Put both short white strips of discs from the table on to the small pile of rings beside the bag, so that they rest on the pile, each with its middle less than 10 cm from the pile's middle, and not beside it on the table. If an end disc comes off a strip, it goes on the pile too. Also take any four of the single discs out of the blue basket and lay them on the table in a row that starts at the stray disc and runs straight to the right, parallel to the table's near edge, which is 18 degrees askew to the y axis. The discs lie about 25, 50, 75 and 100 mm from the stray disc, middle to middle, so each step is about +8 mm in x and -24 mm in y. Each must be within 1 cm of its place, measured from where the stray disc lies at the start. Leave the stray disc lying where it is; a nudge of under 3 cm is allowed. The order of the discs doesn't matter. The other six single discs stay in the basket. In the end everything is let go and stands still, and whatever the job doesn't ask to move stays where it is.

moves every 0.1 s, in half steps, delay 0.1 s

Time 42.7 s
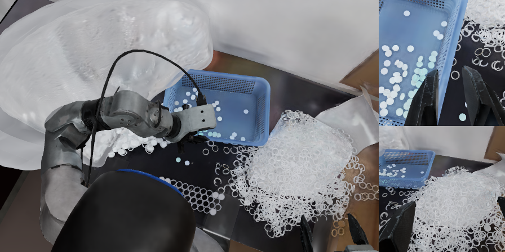C571 R562645256497528596600503503083e525652201 L508666304564576509515499401021e438633298

L530520566497468516500e557484516
L529514551496472512500
L520522546494470513500
L517524549495464517500
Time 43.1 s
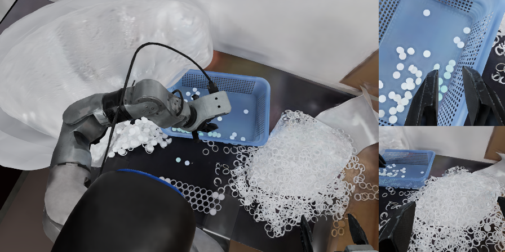C571 R562645256497528596600503503083e525652201 L513669312556581517529499404021e447632300

L523528547493458517500
L515530548492456520500
L510532539490456519500
L508532535490456519500
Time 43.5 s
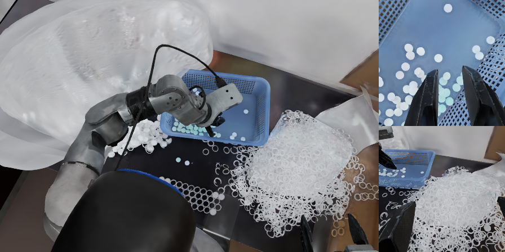C571 R562645256497528596600503503083e525652201 L517675318542588523549499413021e457632299

L503534527489456517500
L500532523488456515500
L498518518493470509500
L499512515497482503500
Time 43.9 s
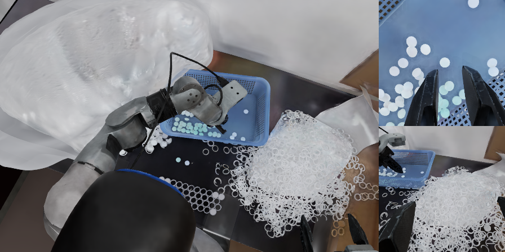C571 R562645256497528596600503503083e525652201 L518683320527593524568500427021e466632297

L500510513502492499500
L503512509
L501514508503498501500
L501512508e512506492
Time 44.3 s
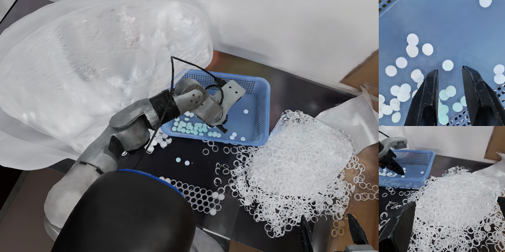C571 R562645256497528596600503503083e525652201 L518686321525594524572498430021e467633296

L501506508e510506492
L500504511
L500506511
L500506506
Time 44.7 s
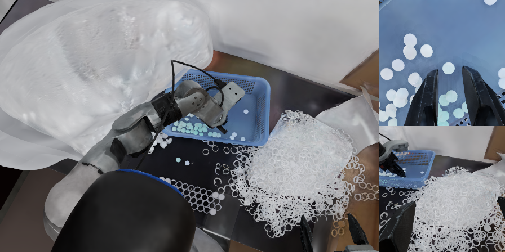C571 R562645256497528596600503503083e525652201 L518688321525594524572498431021e469634295

L500502506
L499500504
L499500504
L499500504
L499500504
L499500504
